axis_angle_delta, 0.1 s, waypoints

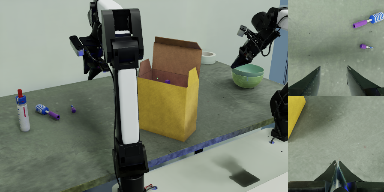R 232 -275 200, 49 42 -77, 65 -76 1, 0. L 372 248 221, 36 18 -92, 93 -3 36, 34. Camera -640 667 592, 78 -49 -38, -53 -85 0

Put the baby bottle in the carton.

right position: 0.0 0.0 0.0; rotation: 0.14 0.74 -0.66 0.3
left position: 4.2 5.3 -0.8; rotation: 0.87 0.07 -0.48 16.4; gripper: 3.4
